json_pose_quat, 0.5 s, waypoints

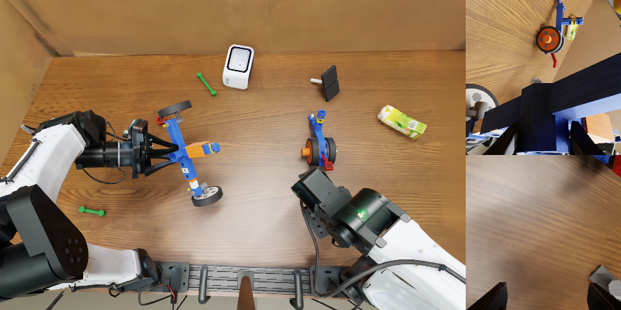R 162 -184 129, 29 -16 -94, 44 -85 28, 57. L 273 184 196, 18 -89 -42, 41 -32 85, 33. Camera 42 6 748, 38 5 -92, 2 -100 -5
{"right": {"position": [0.162, -0.184, 0.129], "rotation": [0.117, 0.954, 0.248, 0.122], "gripper": 0.057}, "left": {"position": [0.273, 0.184, 0.196], "rotation": [0.537, 0.811, 0.230, -0.040], "gripper": 0.033}}

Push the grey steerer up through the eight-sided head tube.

{"right": {"position": [0.156, -0.300, 0.087], "rotation": [0.378, 0.880, 0.279, -0.071], "gripper": 0.058}, "left": {"gripper": 0.012}}
